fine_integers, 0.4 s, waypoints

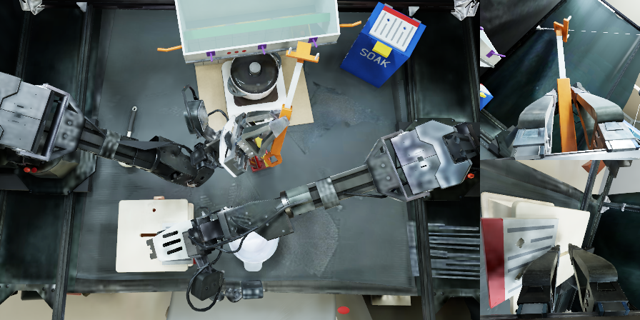R -211 183 128, -23 69 -68, -23 65 73, 10. L 8 -57 305, 37 -74 56, -75 12 65, 17. Camera -177 14 870, 20 0 -98, 2 -100 0
-21110,18266,12835,4563,-27418,-11883,974,843,-5670,30476,10213,-1047,10291,1739

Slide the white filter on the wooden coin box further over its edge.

-21472,17745,15052,4558,-27371,-11862,1028,846,-5651,30485,10251,-1101,10306,0
